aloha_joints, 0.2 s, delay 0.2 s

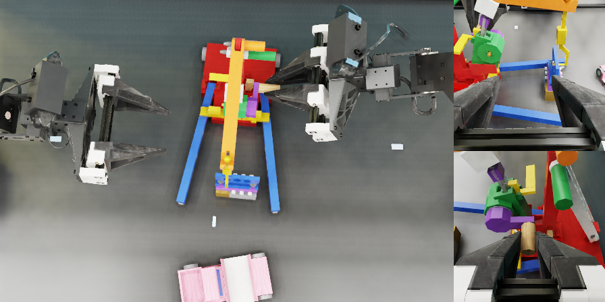R joints -24 3 51 -44 -34 26, 136 -56 105, 7 90 -43, 100 -7 0, 13. L joints 22 7 68 26 -68 -6, 62 95 128, -3 -99 -16, -100 3 2, 50. Camera -149 -10 780, 27 2 -96, 3 -100 -1
[0.393, 0.128, 1.183, 0.452, -1.180, -0.113, 0.88, -0.425, 0.052, 0.899, -0.763, -0.587, 0.461, 0.23]

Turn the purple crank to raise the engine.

[0.393, 0.128, 1.183, 0.452, -1.180, -0.113, 0.89, -0.409, 0.000, 0.889, -0.800, -0.547, 0.520, 0.13]
